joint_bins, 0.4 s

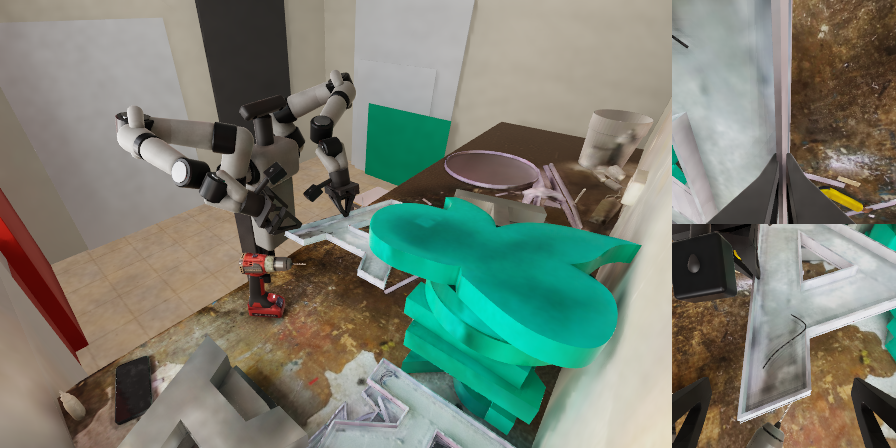R joints -73 125 -60 -132 72 6 -64, 309 -248 358, 38 74 -56, 89 -46 0, 89. L joints -114 29 -78 -115 31 47 -60, 357 -66 288, 23 -4 -97, -87 44 -22, 4. Camera 793 -752 804, -47 68 -56, 83 56 0

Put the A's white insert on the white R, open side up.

128 126 124 126 127 126 134 255 128 128 128 128 128 128 128 0
